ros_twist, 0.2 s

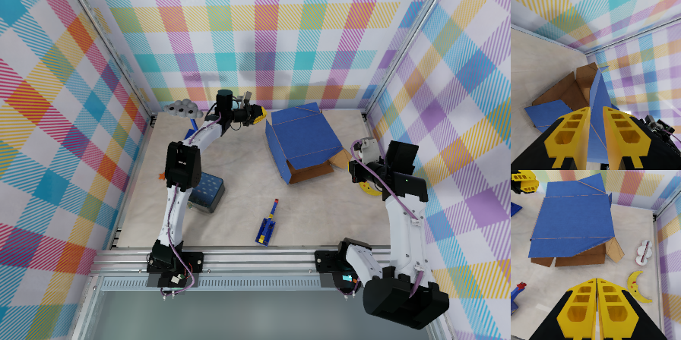R 278 -324 225, 71 18 -68, 24 -97 0, 0. L 561 -28 179, 23 -95 -19, -26 -25 93, 17. Camera -109 0 850, 51 1 -86, 0 -100 -2

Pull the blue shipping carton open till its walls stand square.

right_twist: {linear: {x: 0.000, y: 0.000, z: 0.000}, angular: {x: 0.00, y: 0.00, z: 0.00}}
right_gripper: {position: 0.000}
left_twist: {linear: {x: 0.016, y: 0.001, z: -0.009}, angular: {x: -0.07, y: 0.00, z: -0.02}}
left_gripper: {position: 0.017}
